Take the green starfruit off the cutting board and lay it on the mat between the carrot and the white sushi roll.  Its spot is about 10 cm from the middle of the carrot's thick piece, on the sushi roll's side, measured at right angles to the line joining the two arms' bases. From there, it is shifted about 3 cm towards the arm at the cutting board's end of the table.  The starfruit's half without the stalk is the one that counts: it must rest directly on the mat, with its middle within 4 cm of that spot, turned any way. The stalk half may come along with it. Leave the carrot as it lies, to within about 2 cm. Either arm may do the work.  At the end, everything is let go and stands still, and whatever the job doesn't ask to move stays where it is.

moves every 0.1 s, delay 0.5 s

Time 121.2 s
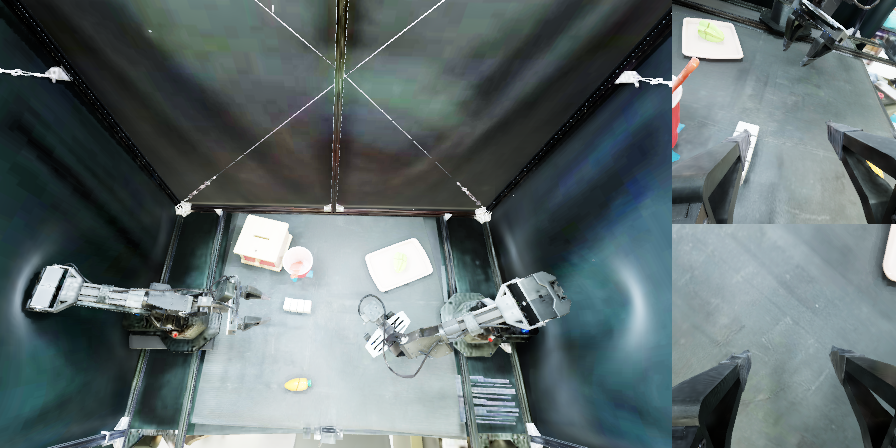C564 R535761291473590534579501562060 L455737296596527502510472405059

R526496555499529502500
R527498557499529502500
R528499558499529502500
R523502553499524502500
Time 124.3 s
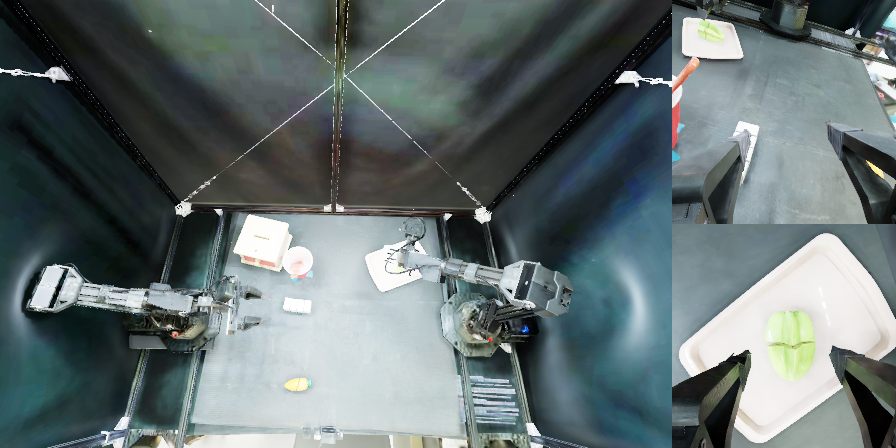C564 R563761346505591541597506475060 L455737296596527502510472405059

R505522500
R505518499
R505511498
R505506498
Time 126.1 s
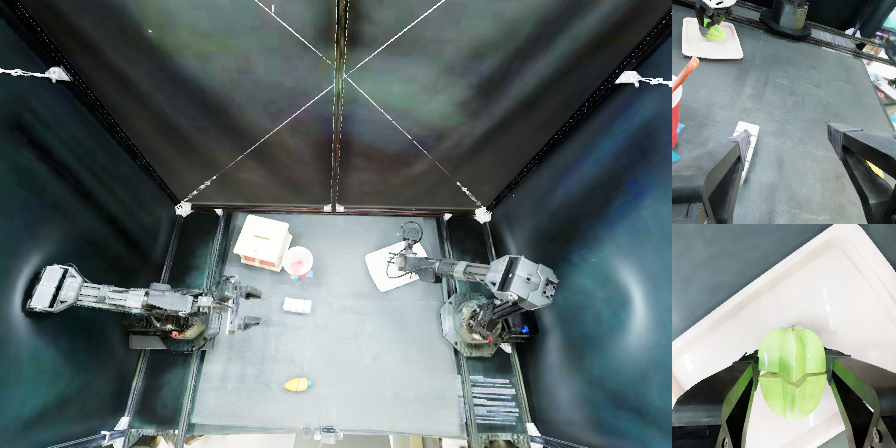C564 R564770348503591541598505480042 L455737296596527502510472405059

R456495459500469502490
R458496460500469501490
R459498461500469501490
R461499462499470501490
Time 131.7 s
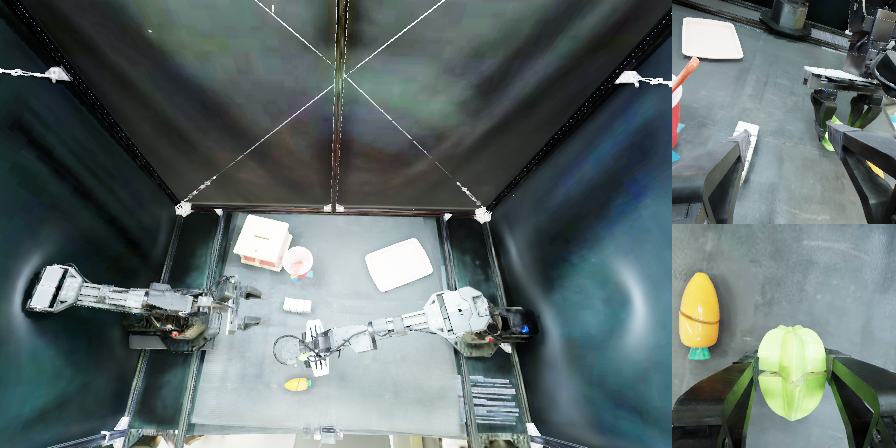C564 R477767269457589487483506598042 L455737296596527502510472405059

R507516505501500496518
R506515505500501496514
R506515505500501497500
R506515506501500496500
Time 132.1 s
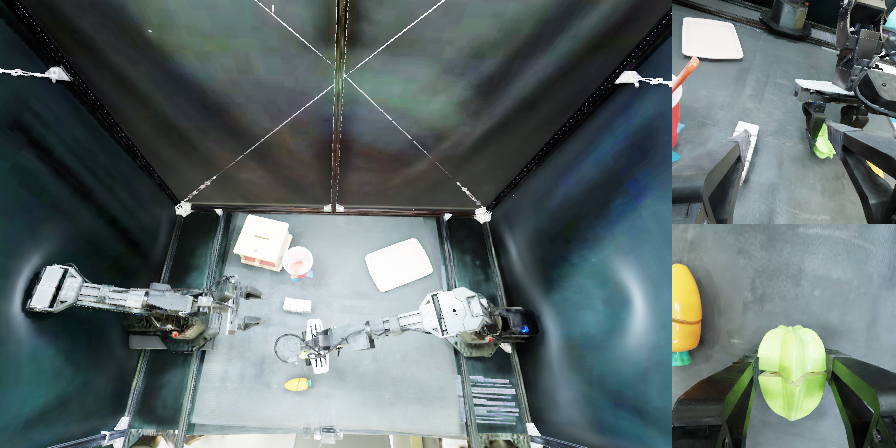C564 R476772270457589488483505598042 L455737296596527502510472405059

R506515506501500496500
R507515506501500496500
R507504507501500497500
R510495507501500497500
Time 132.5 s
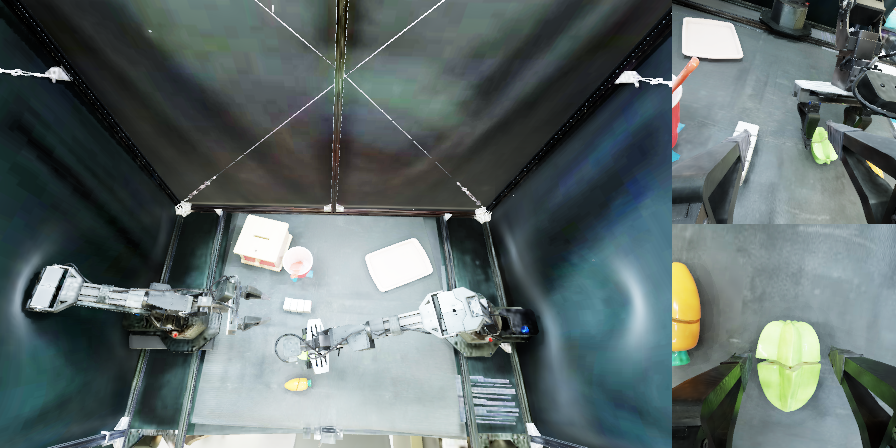C564 R477772270457589487483506598058 L455737296596527502510472405059

R514476508
R516458508
R515461508
R513471508
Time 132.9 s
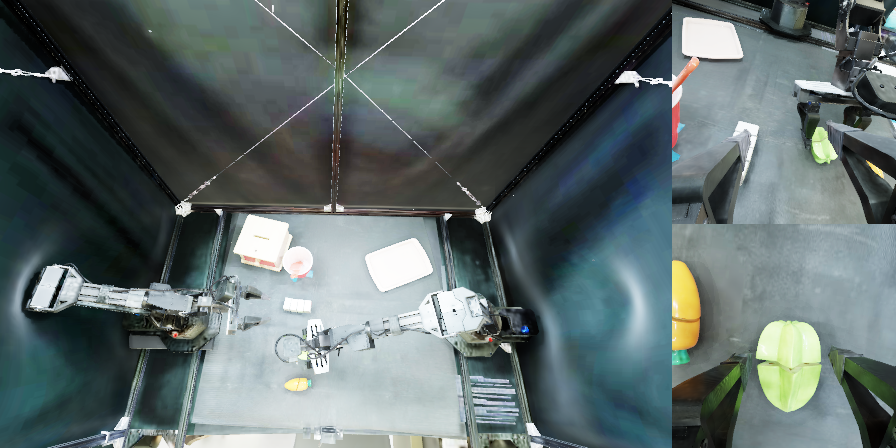C564 R477772270458590487483506598058 L455737296596527502510472405059

R509489508
R506500507
R504505507
R503505506
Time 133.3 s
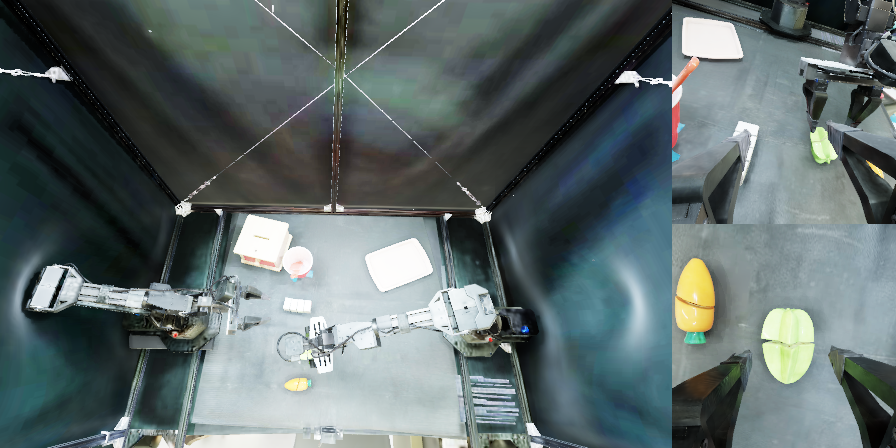C564 R481759271458590487483506598058 L455737296596527502510472405059

R503505506
R503505506
R503505506
R503505506
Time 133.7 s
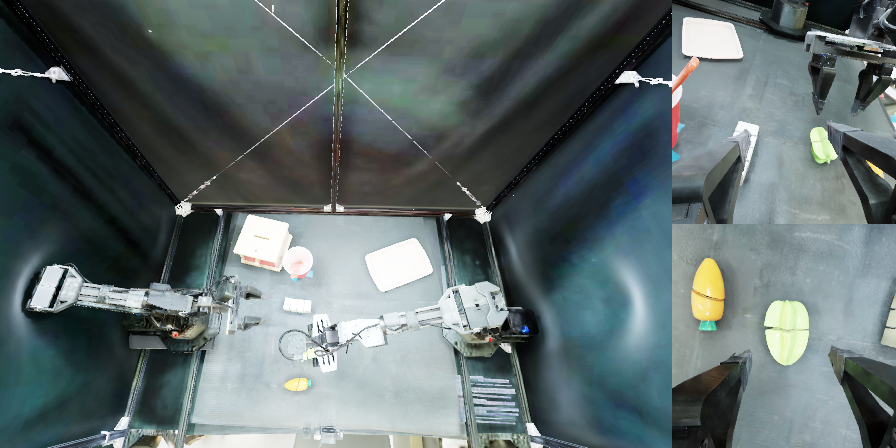C564 R482755271458590487483506598058 L455737296596527502510472405059

R503505506
R503505506
R503505505
R502504503
R501503502
R501503501
R501502500
R501503500
hold
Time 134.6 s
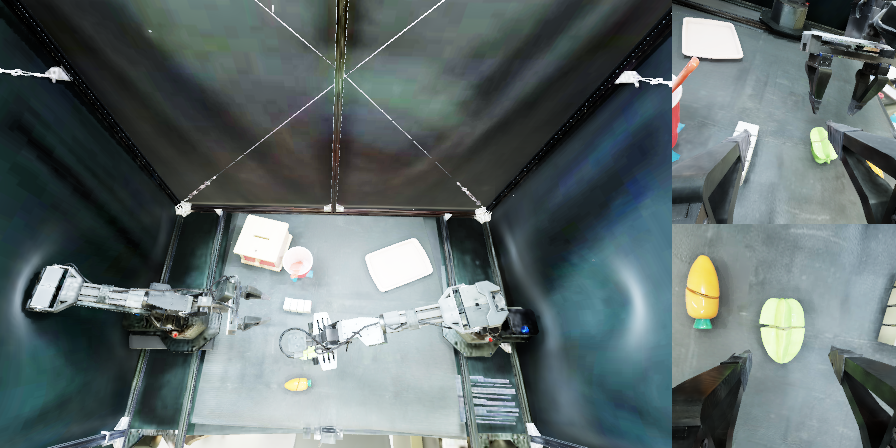C564 R483756272459591488483506598058 L455737296596527502510472405059

hold
hold
hold
hold
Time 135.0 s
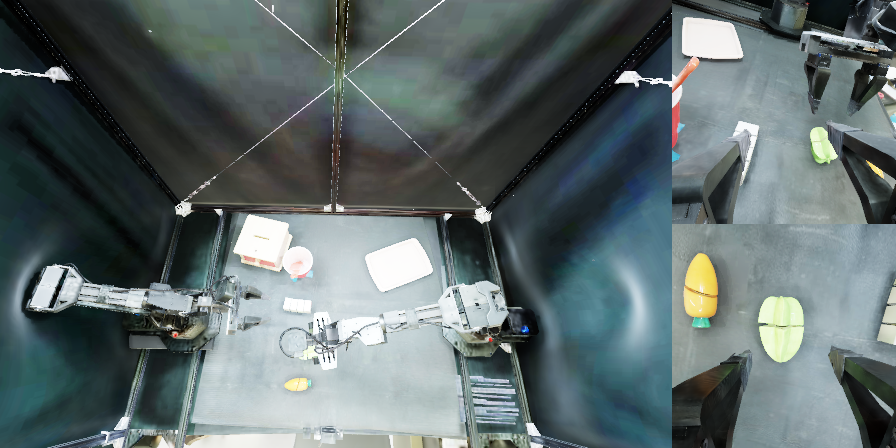C564 R483756272459591488483505598058 L455737296596527502510472405059

R501502500
hold
hold
hold
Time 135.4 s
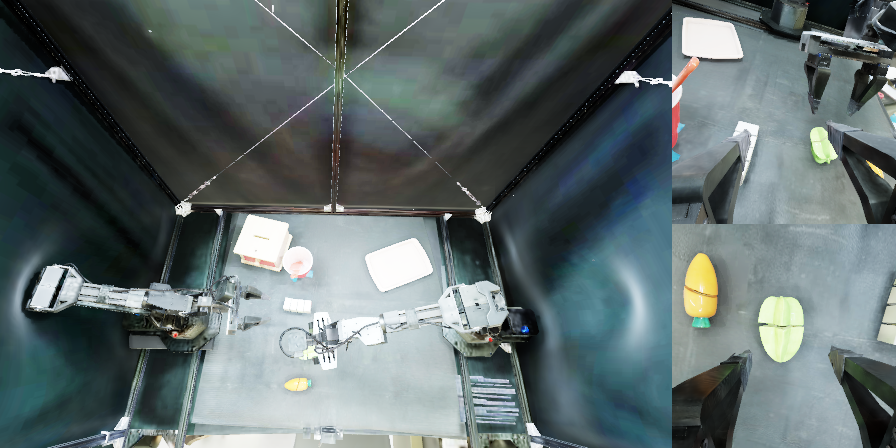C564 R483756272460591488483505598058 L455737296596527502510472405059

hold
hold
hold
hold
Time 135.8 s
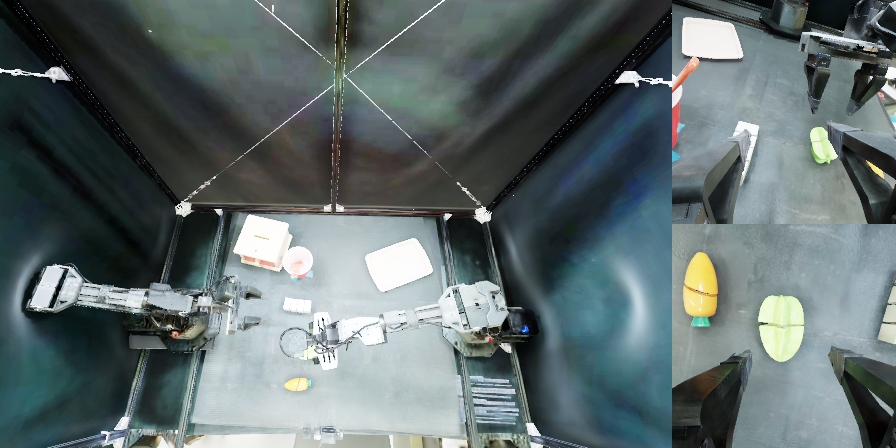C564 R483756272460591488483506598058 L455737296596527502510472405059

done
